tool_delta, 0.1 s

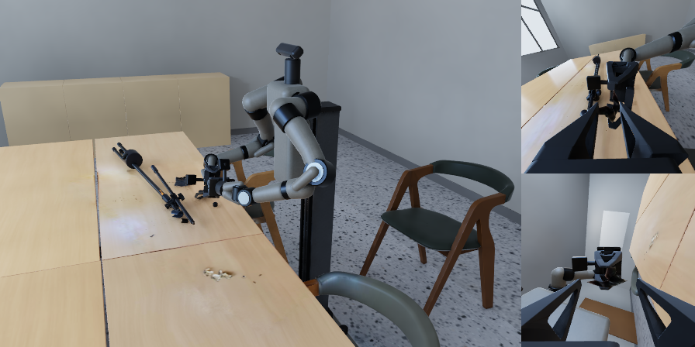R -189 667 1709, 17 -24 -96, -8 96 -26, 87. L -187 655 1687, -46 12 88, 88 17 44, 33. Base. Camera 832, 0 34 94, 100 0 0

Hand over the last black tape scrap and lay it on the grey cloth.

R499499503502500500495 L500500500500500500497 B500500500
